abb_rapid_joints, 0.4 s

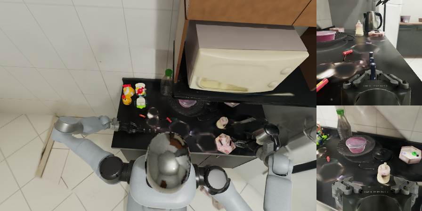R joints -144 48 110 121 54 -32 -50, 294 -462 240, 73 32 -61, 38 -92 -3, 102. L joints 167 28 -73 -83 -68 -45 47, 357 144 35, -1 -96 -29, -100 0 0, 13. Camera -113 34 1262, 49 1 -87, 6 -100 2
T_ROB_R: MoveAbsJ [-143.6,47.5,110.4,120.5,53.9,-32.0,-50.1], vmax, fine, tool0;
T_ROB_R: g_MoveTo 101.8;
T_ROB_L: MoveAbsJ [167.5,28.5,-72.9,-83.4,-68.4,-44.7,46.8], vmax, fine, tool0;
T_ROB_L: g_MoveTo 12.5;

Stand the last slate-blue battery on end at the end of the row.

T_ROB_L: MoveAbsJ [166.5,29.8,-70.5,-82.8,-69.0,-46.3,45.8], vmax, fine, tool0;
T_ROB_L: g_MoveTo 28.1;
